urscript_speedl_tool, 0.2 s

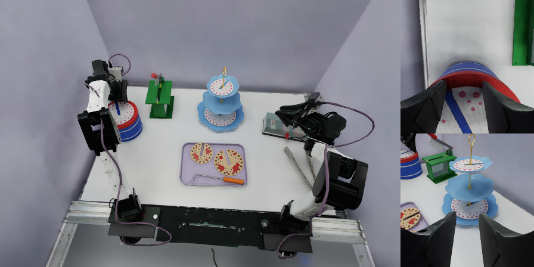R 334 647 561, -75 -12 65, 66 0 75, 31. L -387 773 735, 3 79 61, 100 0 -6, 50. Camera 921, 1 83 56, 100 -1 0

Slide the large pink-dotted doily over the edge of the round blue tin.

speedl(in_tool([0.000, 0.000, 0.000, 0.00, 0.00, 0.00]), a=5) # right
rq_move(168) # right
speedl(in_tool([-0.049, 0.013, -0.031, 0.00, 0.00, 0.00]), a=5) # left
rq_move(118) # left
